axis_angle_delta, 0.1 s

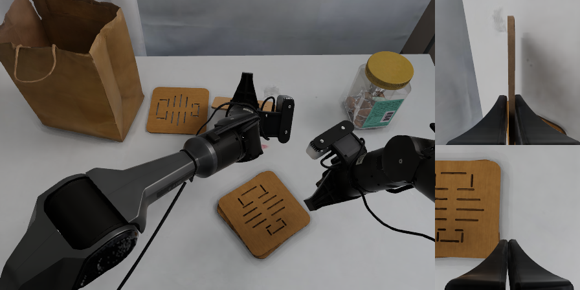R 310 -180 110, 29 28 -91, 58 -81 -6, 0. L 482 -41 108, 75 -7 -66, -65 8 -75, 4. Camera 5 0 721, 54 2 -84, 2 -100 -1

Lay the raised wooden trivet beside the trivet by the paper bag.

right position: 0.0 0.0 0.0
left position: 3.3 -0.1 -1.8; rotation: -0.02 -0.44 0.90 5.0; gripper: 0.0
